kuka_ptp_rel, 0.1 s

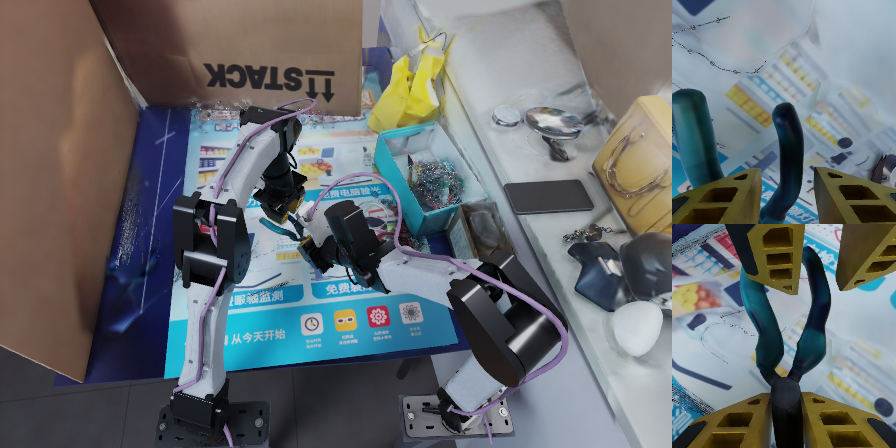R joints 36 92 47 8 -10 -7, 334 48 98, 53 60 -60, 74 -67 -1, 14. L joints -17 131 126 -89 6 -69, 402 92 112, -9 -8 -99, 79 -61 -3, 27. Camera -114 12 837, 56 -3 -83, -4 -100 1

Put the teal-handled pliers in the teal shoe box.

R: PTP_REL {A1 0.01, A2 -0.03, A3 -0.04, A4 0.07, A5 -0.06, A6 -0.08}
R: GRIP(0.0)
L: PTP_REL {A1 0.02, A2 -0.01, A3 -0.07, A4 0.05, A5 -0.03, A6 0.14}
L: GRIP(28.4)
